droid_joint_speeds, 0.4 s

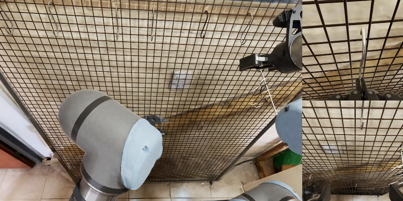R joints -71 -52 -111 -76 81 16, 376 -357 1542, 53 2 -85, 1 -100 -2, 87. L joints -128 -132 -129 27 110 -25, 424 -87 1047, 64 -7 -77, -12 -99 0, 4. Camera -7 -9 1943, 56 -8 -83, -5 -100 6

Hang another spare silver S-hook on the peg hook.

[0.00, 0.00, 0.00, 0.00, 0.00, 0.00, 0.01, -0.03, 0.12, -0.12, 0.07, -0.13, 0.12, 1.00]
